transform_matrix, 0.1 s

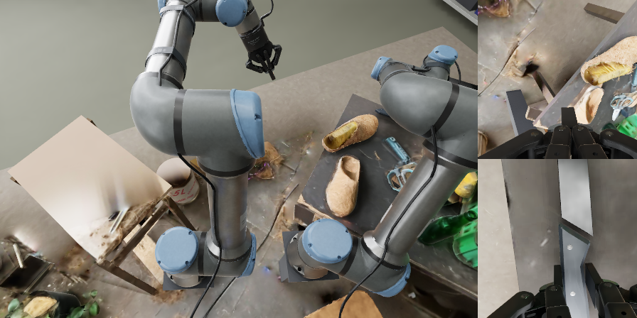R 527 -653 38, 0 1 -100, -82 57 0, 24. L 534 -109 282, -31 -45 -84, 16 -89 42, 0. Camera -157 43 952, 49 -3 -87, -6 -100 0
right matrix: -0.571 -0.821 -0.001 0.527 -0.821 0.571 0.006 -0.653 -0.004 0.004 -1.000 0.038; gripper: 0.024
left matrix: 0.936 0.161 -0.313 0.534 0.004 -0.893 -0.449 -0.109 -0.352 0.419 -0.837 0.282; gripper: 0.000

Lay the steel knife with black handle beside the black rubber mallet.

right matrix: -0.571 -0.821 -0.002 0.528 -0.821 0.571 0.008 -0.653 -0.005 0.006 -1.000 0.024; gripper: 0.005
left matrix: 0.936 0.161 -0.313 0.534 0.004 -0.893 -0.449 -0.109 -0.352 0.419 -0.837 0.281
